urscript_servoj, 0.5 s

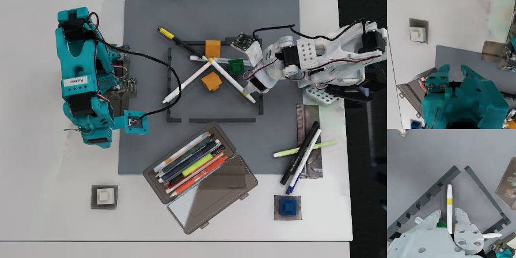R joints -8 -51 64 57 43, -33 -81 50, -5 33 -94, -77 59 25, 19. L joints 83 -27 19 88 -1, -169 188 113, -16 -1 -99, 97 18 -16, 18. Camera -255 -14 863, 15 5 -99, 6 -100 -4
servoj([-0.1322, -0.8821, 1.1206, 1.0000, 0.7526]) # right
rq_move(211) # right
servoj([1.4485, -0.4658, 0.3370, 1.5369, -0.0195]) # left
rq_move(215) # left

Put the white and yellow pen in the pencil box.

servoj([-0.1232, -0.7617, 1.1950, 0.7946, 0.7457]) # right
rq_move(209) # right
rq_move(213) # left
